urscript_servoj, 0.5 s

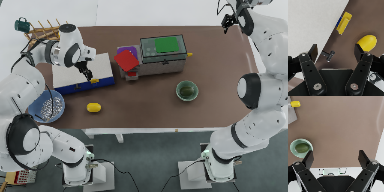R joints 3 1 -9 -89 -2 84 -3, 528 -454 353, -11 -3 -99, -1 -100 3, 87. L joints -29 -25 13 -141 7 113 32, 392 342 178, -6 3 -100, -75 -66 2, 70. Camera -230 27 1163, 44 -1 -90, -2 -100 0
servoj([0.0533, 0.0207, -0.1509, -1.5516, -0.0311, 1.4592, -0.0585]) # right
rq_move(1) # right
servoj([-0.5030, -0.4388, 0.2191, -2.4545, 0.1187, 1.9722, 0.5563]) # left
rq_move(51) # left

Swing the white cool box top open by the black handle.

servoj([-0.4064, -0.4454, 0.1928, -2.4253, 0.0834, 1.8913, 0.2135]) # left
rq_move(50) # left
